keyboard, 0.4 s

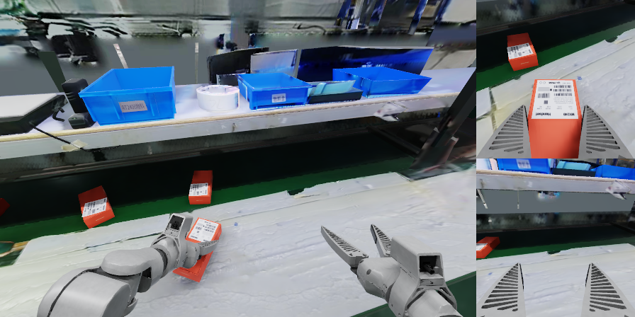R 289 440 297, -1 36 93, 100 -3 2, 119. L -123 591 365, 21 72 66, 95 0 -31, 104. Base. Camera 657, 0 58 81, 100 0 0

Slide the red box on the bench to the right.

L> d47 r6 w23 e5 l1 x40
